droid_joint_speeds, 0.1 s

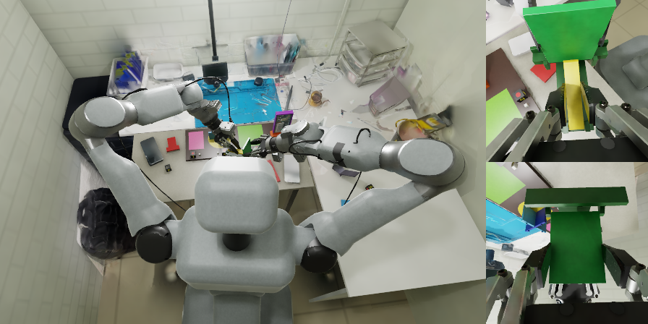R joints -86 -51 52 126 -69 9 15, 405 -17 215, 28 67 -69, -92 39 1, 60. L joints 113 61 -67 -91 -78 -8 62, 421 22 178, -25 -57 -78, -92 39 1, 18. Camera -187 -14 1140, 50 1 -87, 4 -100 1

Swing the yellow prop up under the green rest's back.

[0.00, 0.00, 0.00, 0.00, 0.00, 0.00, 0.00, 0.81, 0.33, -0.27, -0.07, 0.19, -0.23, -0.37, 0.22, 1.00]
